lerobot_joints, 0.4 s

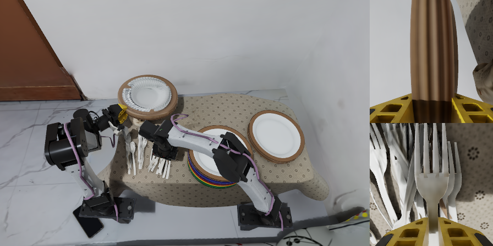R joints 63 132 110 -63 2 75, 219 102 46, 7 5 -100, -22 -97 -7, 8. L joints 20 104 30 63 66 99, 381 288 138, 69 -72 -8, -7 4 -100, 29. Camera -159 19 965, 51 1 -86, 5 -100 2
{"right_j1.pos": 62.8, "right_j2.pos": 132.3, "right_j3.pos": 109.6, "right_j4.pos": -62.6, "right_j5.pos": 2.0, "right_j6.pos": 75.4, "right_grip.pos": 9, "left_j1.pos": 19.7, "left_j2.pos": 104.2, "left_j3.pos": 30.3, "left_j4.pos": 62.7, "left_j5.pos": 65.6, "left_j6.pos": 99.2, "left_grip.pos": 31}

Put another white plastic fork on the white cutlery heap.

{"right_j1.pos": 63.2, "right_j2.pos": 132.0, "right_j3.pos": 107.1, "right_j4.pos": -57.6, "right_j5.pos": 2.5, "right_j6.pos": 72.8, "right_grip.pos": 2, "left_j1.pos": 19.7, "left_j2.pos": 104.2, "left_j3.pos": 30.3, "left_j4.pos": 62.7, "left_j5.pos": 65.6, "left_j6.pos": 99.2, "left_grip.pos": 0}
